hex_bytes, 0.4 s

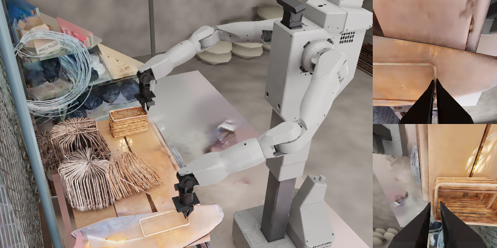R -226 1201 1901, 0 100 0, -92 0 -40, 20. L -2 1289 1195, 1 100 -1, 95 -1 31, 5. Base. Camera 1333, 0 56 83, 100 0 0

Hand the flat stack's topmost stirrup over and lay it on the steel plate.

800800800800800800FFF81080981280080F801BA8800800800
